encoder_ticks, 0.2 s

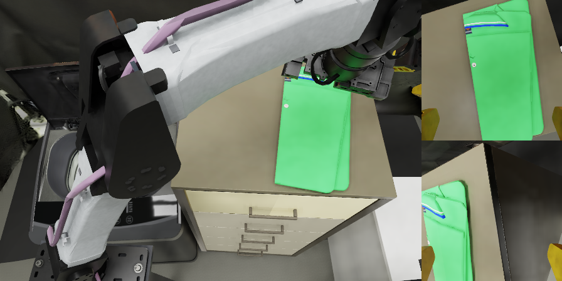R joints -2 105 64 -28 -32 18, 392 -267 66, 32 52 -79, -14 -80 -58, 94. L joints -60 125 126 -72 -19 -41, 289 -58 189, 43 -11 -90, -27 -96 -1, 93. Camera -38 103 573, 47 6 -88, 5 -100 -4
2021,3243,2777,1727,1681,2255,94,1361,3466,3479,1229,1836,1582,93

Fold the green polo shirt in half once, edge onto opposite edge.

2020,3244,2780,1725,1681,2253,94,1381,3423,3451,1211,1852,1608,94
